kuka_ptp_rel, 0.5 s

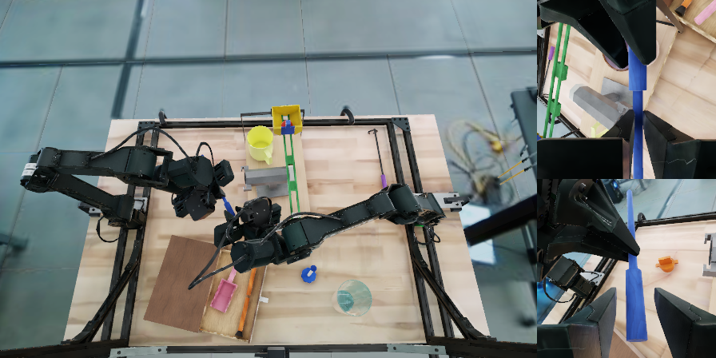R joints 20 131 121 -40 54 72, -47 108 244, 65 63 -42, 46 -77 -45, 30. L joints -5 75 73 -56 -7 67, 0 141 250, 10 -55 -83, -34 77 -54, 7. Camera -304 5 1036, 40 1 -92, -1 -100 -2

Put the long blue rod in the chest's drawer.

R: PTP_REL {A1 4.55, A2 -2.67, A3 0.89, A4 -8.67, A5 2.81, A6 6.22}
R: GRIP(30.4)
L: GRIP(0.0)
